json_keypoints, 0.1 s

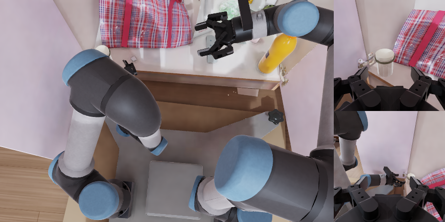R 500 -30 427, -12 93 -35, 99 13 0, 85. L 550 303 129, 78 53 -33, 56 -83 0, 85. Camera 50 36 1042, 32 2 -95, 8 -100 0
{"right": {"points": [514.5, -141.4, 468.7, 447.9, -36.6, 427.1, 551.8, -22.9, 427.3]}, "left": {"points": [455.6, 240.0, 168.7, 578.7, 259.7, 128.5, 520.4, 346.7, 129.0]}}

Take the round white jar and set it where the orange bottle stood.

{"right": {"points": [514.2, -141.4, 468.8, 447.9, -36.5, 427.1, 551.7, -23.0, 427.5]}, "left": {"points": [445.4, 236.7, 180.0, 567.9, 253.4, 137.1, 511.2, 341.5, 137.2]}}
